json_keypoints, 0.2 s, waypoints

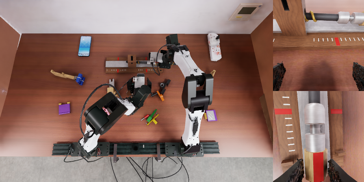R 504 -133 59, 26 31 -91, 96 -5 26, 29. L 396 -15 40, 90 -7 -43, -5 -100 4, 88. Camera 38 5 903, 31 0 -95, 0 -100 0
{"right": {"points": [472.0, -169.9, 168.3, 480.2, -131.6, 52.3, 527.2, -134.0, 65.1]}, "left": {"points": [288.6, -7.2, 91.7, 393.6, -69.0, 42.1, 399.3, 38.7, 37.4]}}

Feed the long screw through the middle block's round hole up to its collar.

{"right": {"points": [472.6, -149.7, 180.3, 494.7, -114.5, 67.2, 513.9, -114.5, 72.7]}, "left": {"points": [288.5, -7.2, 91.7, 393.5, -68.9, 42.0, 399.2, 38.9, 37.4]}}
